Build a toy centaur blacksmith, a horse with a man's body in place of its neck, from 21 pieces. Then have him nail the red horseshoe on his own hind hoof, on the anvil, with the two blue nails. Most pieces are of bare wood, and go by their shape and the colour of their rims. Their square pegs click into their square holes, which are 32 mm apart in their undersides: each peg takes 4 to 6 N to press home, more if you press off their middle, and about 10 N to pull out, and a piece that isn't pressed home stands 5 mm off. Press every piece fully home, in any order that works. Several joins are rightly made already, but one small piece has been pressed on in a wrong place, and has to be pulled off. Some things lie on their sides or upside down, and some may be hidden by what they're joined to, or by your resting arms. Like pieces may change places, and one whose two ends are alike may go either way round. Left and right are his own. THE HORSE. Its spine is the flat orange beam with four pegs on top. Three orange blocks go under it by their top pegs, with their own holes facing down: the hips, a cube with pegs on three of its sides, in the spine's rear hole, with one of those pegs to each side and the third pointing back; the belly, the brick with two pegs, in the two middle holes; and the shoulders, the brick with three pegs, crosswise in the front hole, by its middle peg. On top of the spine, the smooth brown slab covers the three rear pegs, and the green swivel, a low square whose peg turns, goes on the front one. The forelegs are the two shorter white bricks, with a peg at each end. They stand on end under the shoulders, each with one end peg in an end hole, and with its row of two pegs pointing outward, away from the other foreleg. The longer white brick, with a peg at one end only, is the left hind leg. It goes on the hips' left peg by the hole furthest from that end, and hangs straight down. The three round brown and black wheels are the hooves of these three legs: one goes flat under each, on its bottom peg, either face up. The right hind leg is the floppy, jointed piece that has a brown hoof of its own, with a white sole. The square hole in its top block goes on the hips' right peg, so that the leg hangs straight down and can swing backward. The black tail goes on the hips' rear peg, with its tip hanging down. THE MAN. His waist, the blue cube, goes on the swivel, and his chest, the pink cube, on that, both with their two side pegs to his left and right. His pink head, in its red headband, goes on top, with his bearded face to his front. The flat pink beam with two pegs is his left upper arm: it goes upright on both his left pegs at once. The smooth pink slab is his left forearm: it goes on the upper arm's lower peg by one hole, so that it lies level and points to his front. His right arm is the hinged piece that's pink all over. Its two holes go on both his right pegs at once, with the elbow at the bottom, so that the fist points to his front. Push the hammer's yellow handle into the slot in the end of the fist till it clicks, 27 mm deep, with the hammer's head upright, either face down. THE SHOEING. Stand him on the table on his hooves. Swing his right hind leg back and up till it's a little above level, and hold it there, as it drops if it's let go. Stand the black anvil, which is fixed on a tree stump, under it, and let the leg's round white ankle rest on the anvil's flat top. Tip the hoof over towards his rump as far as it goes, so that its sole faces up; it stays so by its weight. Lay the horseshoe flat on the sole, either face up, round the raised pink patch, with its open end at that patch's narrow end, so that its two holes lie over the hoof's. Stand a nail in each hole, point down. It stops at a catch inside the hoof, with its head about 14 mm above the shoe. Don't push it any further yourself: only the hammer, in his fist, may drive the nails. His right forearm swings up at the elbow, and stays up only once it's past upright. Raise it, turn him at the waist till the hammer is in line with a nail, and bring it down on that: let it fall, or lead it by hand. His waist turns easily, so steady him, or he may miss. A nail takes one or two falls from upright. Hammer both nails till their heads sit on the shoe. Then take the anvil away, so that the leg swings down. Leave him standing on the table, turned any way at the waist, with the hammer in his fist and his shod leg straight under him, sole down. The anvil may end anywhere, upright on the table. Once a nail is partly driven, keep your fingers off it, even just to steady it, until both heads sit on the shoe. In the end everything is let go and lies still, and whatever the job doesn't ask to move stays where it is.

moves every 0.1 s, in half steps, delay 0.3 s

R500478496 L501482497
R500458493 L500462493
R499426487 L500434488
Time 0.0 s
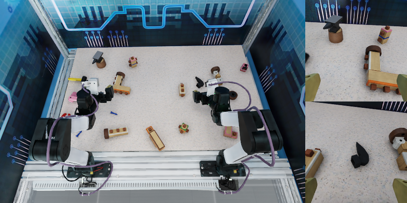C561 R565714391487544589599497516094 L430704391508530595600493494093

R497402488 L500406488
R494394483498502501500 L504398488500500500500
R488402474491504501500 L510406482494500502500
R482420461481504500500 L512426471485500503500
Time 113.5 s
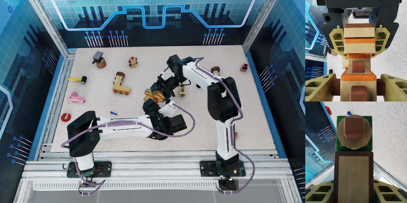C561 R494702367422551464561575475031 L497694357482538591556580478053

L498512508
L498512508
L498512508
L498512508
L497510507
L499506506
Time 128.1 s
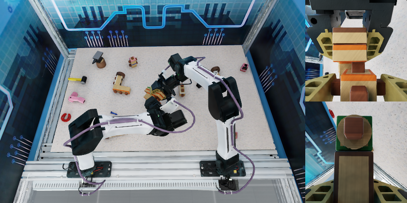C561 R494702369420550466559577475031 L500696361484540590557578476053

R497502488499498498490 L486498485503498501490
R500506488500498496490 L484492482
R502506485498498494490 L479486482504496500490
R503506486498498494490 L479484485
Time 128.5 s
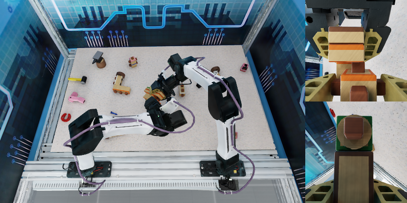C561 R494701369420549466558577475031 L499697361483540590557578476053

R504504488498498494490 L480484487
R503504491 L479482490
R505502492 L479482490
R505502492 L480482491
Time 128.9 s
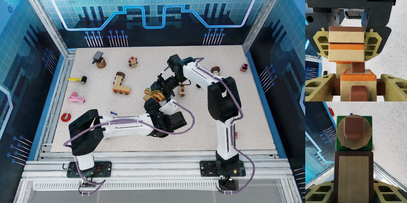C561 R494702368421550465559577475031 L499698360483540590559577477053

R505502492 L482482490
R505502492 L482480490
R505502492 L482480490
R505502492 L480480491
R505502492 L482480490
R505502492 L480480491
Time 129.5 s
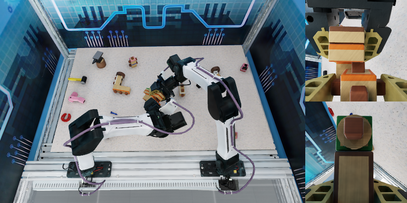C561 R493702368421550465559577475031 L499698360483540590559577477053

R504502495 L480480491
R504502495 L480480491
R504500495 L480480491
R504500495 L480480491
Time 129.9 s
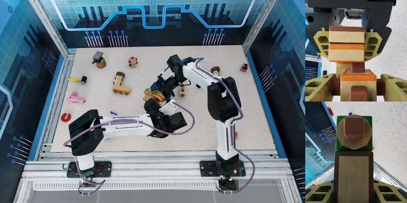C561 R494702367421550464560576474031 L499698359483540590559577477053

R502500496 L480480491
R502500496 L480480491
R502500496 L480480491
R503500498 L482480495
R504500500 L485480495
R506500501 L490486499
R505500504 L493490500
R506500506 L493492500
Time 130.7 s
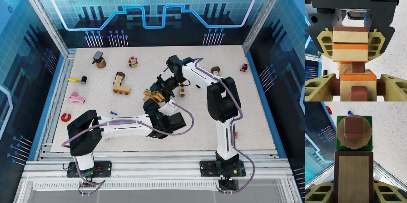C561 R493702366422550463561575474031 L498697359483540590560577477053

R506500506 L493492500
R506500506 L493492500
R506500506 L494492499
R505500504 L494490499
R505500504 L494490499499500503490
R504500507 L494492499
R503500505 L496492498
R503500505 L499494498
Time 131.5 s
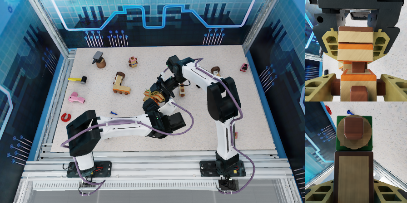C561 R493702366422550463561575474031 L498696359483539590560577478053

R504500507 L499496498
R504500507 L499496498
R504500507 L499496498
R504500507 L499496498
R504500507 L499496498
R504500507 L499496498
R503500505 L500496500
R502498506 L500496500
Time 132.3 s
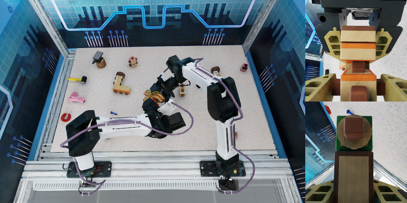C561 R494702366422551463561575474031 L497696359483539590559577478053

R502498506 L500496500
R502498506 L500496500
R502498506 L500496500
R502498506 L500496500
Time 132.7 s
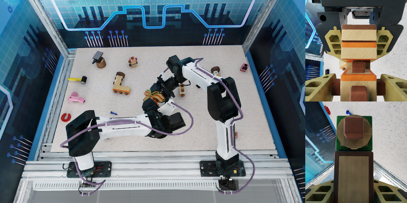C561 R494702366422551463562574474031 L497696359482539590559578478053

R502498506 L500496500
R500498504 L500496500
L503496501
L503496501
L503498501
L504498500
L506498501
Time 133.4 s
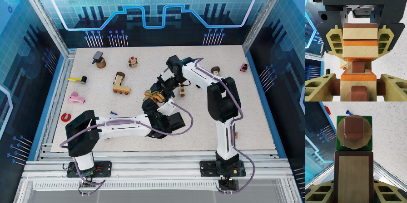C561 R494702366422551463562574474031 L497696358482540590558578477053

L504498502
L504498502
L504498500
L504498500
L503498501
L506498501
L507500500502502499490
L506500498
L506500498
L506500498
L507500500
L507500500
L507500500
L507500500
L506500498
L506500498
L504500500
L504502500
L504502500
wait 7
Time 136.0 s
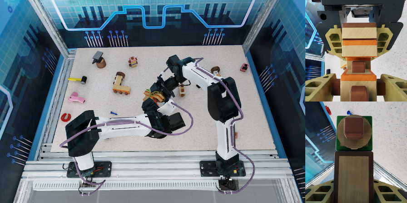C561 R494702366422551464561575475031 L497695358482539590558578477053

hold
hold
hold
hold
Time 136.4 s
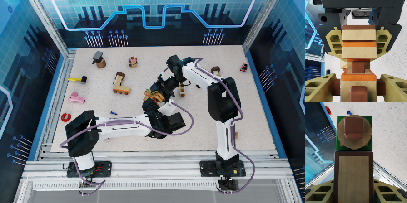C561 R494702366422551464561575475031 L497695358483539590558578477053

hold
hold
hold
L502500503
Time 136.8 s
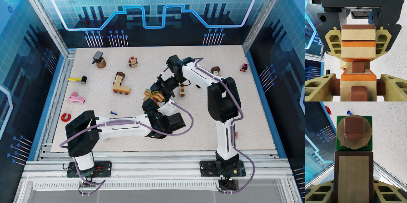C561 R494702366422551464561575475031 L497695358483539590558578477053

L504498507
L508496509503500501490
L509496511
L511496514
L511496517
L511496514
L512498511
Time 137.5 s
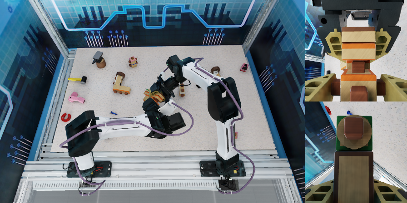C561 R494702366422551464561575475031 L498695359483538591558578478053

L512498511
L512498511
L512498511
L512498511
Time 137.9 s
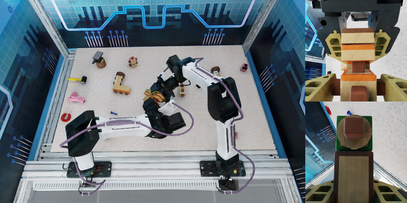C561 R494702366422551464561575475031 L498695359484538591557579477053

L512498511
L509496511
R498500497 L504496507
R497500495 L503496505
R497500495 L504496507
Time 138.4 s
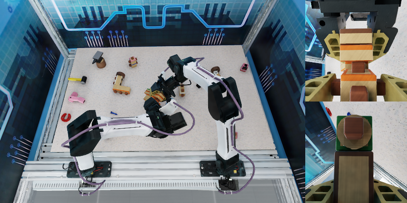C561 R494702367422551465561575474031 L499695359483538591557579477053

R497502495 L503496505
R497500495 L503496505
R497500495 L504496507
R497500495 L504496507
R497500495 L504496507
R497500495 L504496507
R497500495 L503496505
R497500495 L503496505
R497502495 L503496505
R497500495 L504496507
R497500495 L504496507
R497502495 L503496505
R497502495 L503496505
R497500495 L503496505
R502502499 L498496504500498500490
R505502504499502498490 L492498503499496503490
R505502504 L492498503
R505502504 L488498508
R505502504 L483500511
R504502502 L485500510
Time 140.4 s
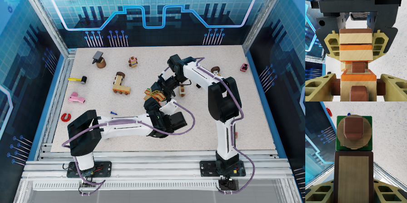C561 R494702367422551465561575475031 L499695359483538591556579477053

R504502502 L485500507
R503504501 L488500503
R503504501 L489500502
R501504494497500499490 L493496504503498498490
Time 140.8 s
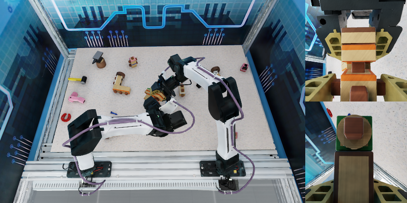C561 R495702368422551465561575475031 L498695360482538591556580478053

R498504489494498499490 L497492507506498494490
R500504488 L497490507505498492490
R500506488 L497490507505498492490
R501506490 L496492505505498492490
R501508490 L492492503
R502508492 L491494501
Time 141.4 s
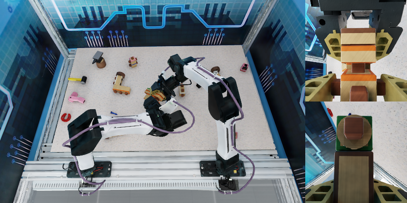C561 R494702368421551465560576475031 L498695361482538591556580478053

R502508492497498495490 L491494501
R502508492 L491494501
R502510492 L491494501
R502508492497498495490 L491494501
R502508492 L491494501
R502508492 L493494500
R502508492 L493494500
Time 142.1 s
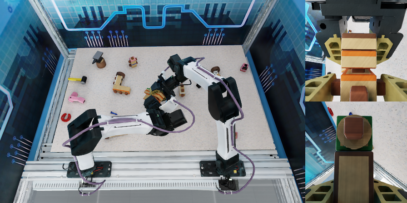C561 R494701367421550465560576474031 L499695361483537591558579479053

R502508492495498496490 L493494500
R502508492 L493494500
R502508492495500496490 L493494500
R502510492495500496490 L493496500
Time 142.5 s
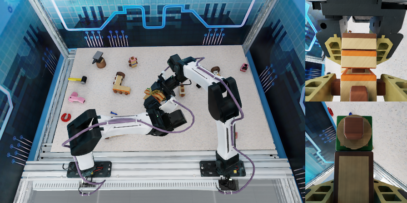C561 R494701368421550465560576475031 L499695361483537591558578479053

R502510492495500496490 L493496500
R503510491495500496490 L493496500
R505510492495500496490 L493496500
R505510492495500496490 L493496500
R505510492495500496490 L496496500
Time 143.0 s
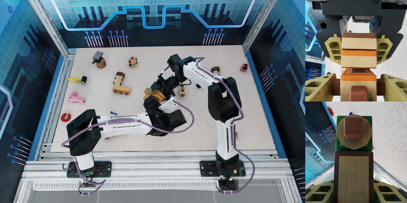C561 R494701367421550465560576475031 L499694361483537591559578479053

R505510492495500496490 L496496500
R505510492495500496490 L496496500
R505510492495500496490 L496496500
R505510492495500496490 L496496500
R505510492495500496490 L496496500
R497508485493498497490 L505490504502500496490
R492504477490496499490 L517486508503500491490
R493504478490496499490 L516486506503500491490
R489502472488494500490 L525482510503502486490
R486500466487494499490 L532478513504502483490
R482500461486492500490 L537476514503502479490
R483500463486494500490 L537476514505502478490
R482498461485492503490 L543474515505502475490
R480496458483492504490 L549472516506502472490
R475494454483490504490 L552470519505504471490
R473494451482490505490 L558466520506504468490
R473494451482490505490 L558466520507504467490
R474494452482490505490 L558466520507504467490
R474494452483490504490 L557468518507504467490
R474494452483490504490 L557468518507502467490
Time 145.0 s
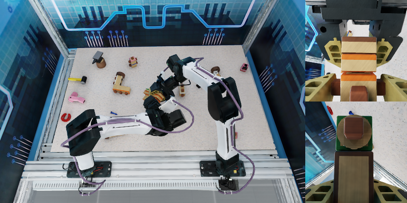C561 R493701367421550464560576475031 L499694361484537591559578479053

R475494454483490504490 L557468518506502465490
R474494452483490504490 L557468518506502465490
R474494452483490504490 L557468518506502465490
R474492452482490505490 L557468518508502464490
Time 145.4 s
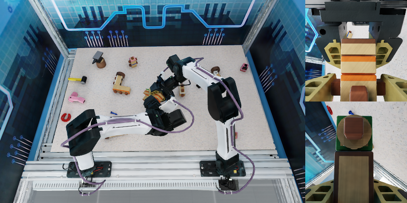C561 R493701366422551464560576475031 L499694361484537591558579478053

R474492452482490505490 L557468518508502464490
R474492452482490505490 L557468518508502464490
R474492452482490505490 L557468518508502464490
R480494461486492504490 L547472515505502471490
R482494469488494503490 L541478512504502476490
R487496475491494504490 L531484508503502482490
R489496483492496503490 L523490507501502487490
R494496490495498503490 L517494504501502490490
R496498493497498502490 L513498501500502496490
R496498498498500501490 L507500500499500498490
R499498503501500502490 L503504498498500501490
R502498506 L498506497498500504490
R502498511503502501490 L494510494497500507490
R503498512 L491510494495500508490
R503498512 L491510494495500508490
R503498512 L494510494497500507490
R503498512 L494510494497500507490
R503498512 L494510494497500507490
R503498512 L494510494497500507490
R503498512 L494510494497500507490
R502498511 L494510494497500507490
R501498509 L494510494497500507490
R501498509 L494510494496500505490
R501500509 L494510494497502507490
R501498509 L495510496497502507490
R501498509 L495508496497502507490
R501498509 L495510496497502507490
R501498509 L495510496497502507490
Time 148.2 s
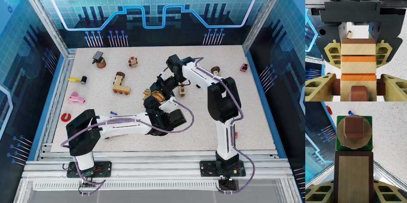C561 R493701366422551464561576475031 L499694361484537591558578478053

R501498509 L495508496497502507490
R501500509 L495510496497502507490
R503500508 L495510496494502506490
R503500508 L497512495494502506490
R503502508 L497510495494502506490
R493502500502500503490 L514500496498504494514
R484504494502496503490 L534490497501506483514
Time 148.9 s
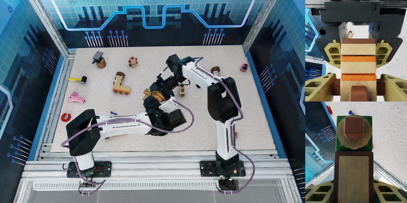C561 R493701367422551464561576476031 L499694361483537591558579479053

R484504494 L532490498501506483511
R488504496 L532490498501506483500
R492508495508494502490 L532484484499506484500
R497510495515490502490 L536478467499506484500
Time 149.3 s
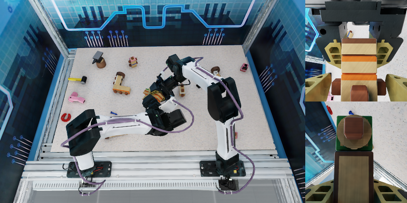C561 R493701367422551464561576476031 L498694361483537591558579479066

R503514493523484499490 L538470452500504486500
R506516491529480498490 L539464439499506487500
R511518491536476496490 L528454444494502483500
R515518490540474496490 L515446453488496481500
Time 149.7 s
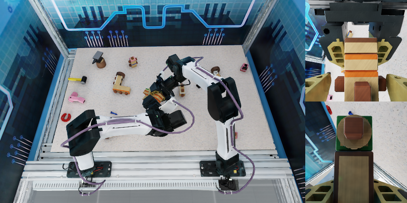C561 R493702367423552464561577480031 L499693360484537592560578480066

R517516489544472495490 L499436479481492474500
R519514488547472496490 L491432497472490468500
R513506487537478498490 L492460498474494474500
R514504484538476497490 L489460509469494470500
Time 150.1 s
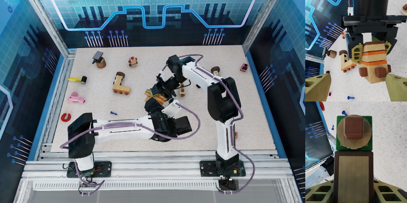C561 R496705367428560465564577498031 L502684353486537592566573480066

R515500486544474498490 L491462515467494467500
R518500484548472498490 L492460524464494462500
R516502485553470497490 L492458524464494454500
R513502491557468499490 L494474520464496454500
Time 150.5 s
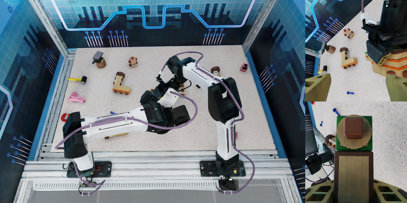C561 R499708367434567467566573517031 L499674355485546588575563480066

R512504497559468500490 L500488519463498453500
R513506501559468500490 L508498516465500456500
R514506503559468500490 L514500515466502455500
R510504505561468499490 L522496512470504457500
